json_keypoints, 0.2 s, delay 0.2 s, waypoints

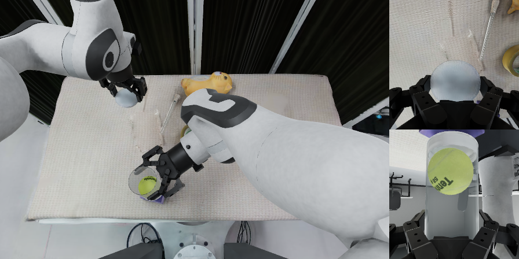R 281 135 198, -51 80 -31, -85 -53 1, 72. L 556 210 216, -10 3 -99, -21 -98 -1, 73. Camera 179 1 848, 38 -1 -92, 0 -100 1
{"right": {"points": [342.6, 38.9, 235.2, 320.4, 159.9, 197.7, 242.3, 110.5, 198.6]}, "left": {"points": [567.9, 206.7, 335.1, 546.3, 164.7, 215.4, 566.3, 255.8, 216.1]}}

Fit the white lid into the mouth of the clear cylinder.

{"right": {"points": [342.5, 39.8, 235.1, 303.4, 150.2, 198.0, 259.2, 122.3, 198.4]}, "left": {"points": [514.8, 194.1, 375.4, 496.5, 172.8, 255.7, 509.4, 224.6, 256.4]}}
